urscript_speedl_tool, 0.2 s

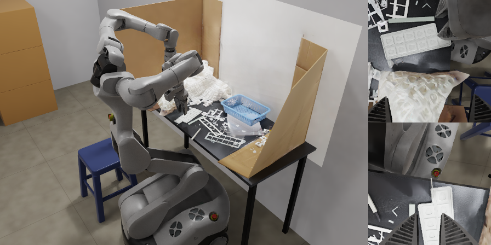R -10 1149 1796, 15 98 15, -71 0 70, 34. L -77 1051 1920, 0 100 0, -75 0 -66, 119. Base. Camera 1226, 0 56 83, 100 0 0

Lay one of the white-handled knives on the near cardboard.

speedl(in_tool([0.000, 0.000, 0.000, 0.00, 0.00, 0.00]), a=5) # right
rq_move(179) # right
speedl(in_tool([0.000, 0.000, 0.000, 0.00, 0.00, 0.00]), a=5) # left
rq_move(2) # left
set_base([0.049, 0.010, -0.03])
